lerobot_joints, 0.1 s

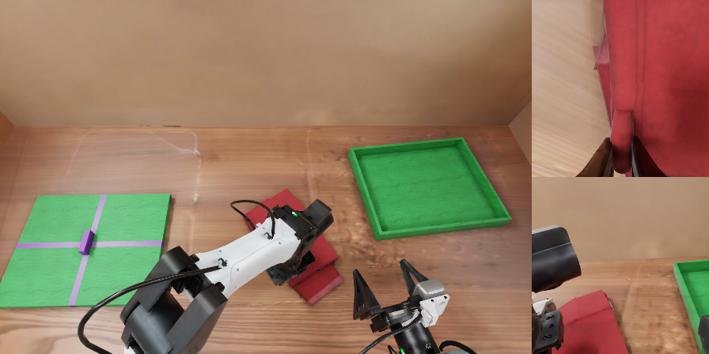R joints 1 1 2 -1 -14 10, 238 -209 199, 97 24 -2, 24 -96 -17, 97. L joints -47 127 94 -58 0 -76, 292 -44 30, 0 -1 -100, 51 -86 1, 11. Camera 62 5 783, 55 0 -83, -1 -100 0
{"right_j1.pos": 1.3, "right_j2.pos": 0.8, "right_j3.pos": 1.7, "right_j4.pos": -1.2, "right_j5.pos": -13.9, "right_j6.pos": 9.7, "right_grip.pos": 100, "left_j1.pos": -46.7, "left_j2.pos": 126.6, "left_j3.pos": 93.7, "left_j4.pos": -57.7, "left_j5.pos": -0.4, "left_j6.pos": -75.9, "left_grip.pos": 12}

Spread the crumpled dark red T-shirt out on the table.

{"right_j1.pos": 1.3, "right_j2.pos": 0.8, "right_j3.pos": 1.7, "right_j4.pos": -1.2, "right_j5.pos": -13.9, "right_j6.pos": 9.7, "right_grip.pos": 100, "left_j1.pos": -46.7, "left_j2.pos": 126.6, "left_j3.pos": 93.7, "left_j4.pos": -57.7, "left_j5.pos": -0.4, "left_j6.pos": -75.9, "left_grip.pos": 0}
